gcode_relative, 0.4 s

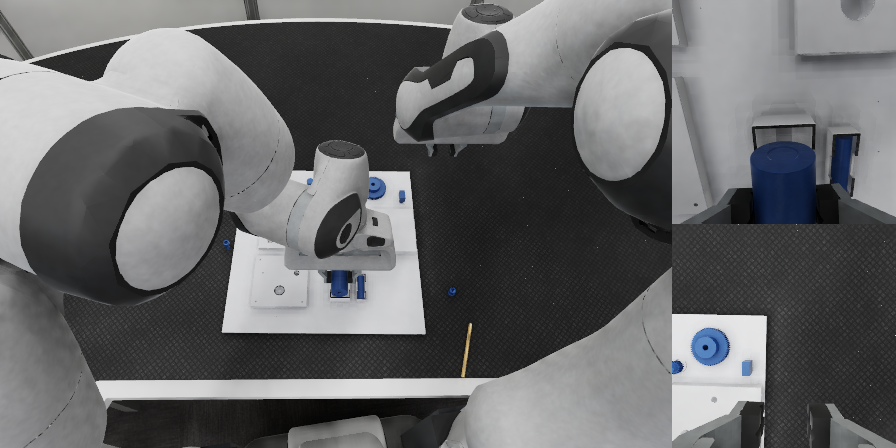R 501 -270 171, 0 0 -100, -15 -99 0, 25. L 318 -43 54, -30 4 -95, -15 -99 0, 31. Camera -11 13 809, 51 -8 -86, -14 -99 0

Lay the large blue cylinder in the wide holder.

T1 G91 G1 X0.0 Y0.0 Z0.0 A0.0 B0.0 C0.0 S26.3
T2 G91 G1 X5.4 Y-0.4 Z-1.7 A-0.3 B-1.2 C0.2 S20.1
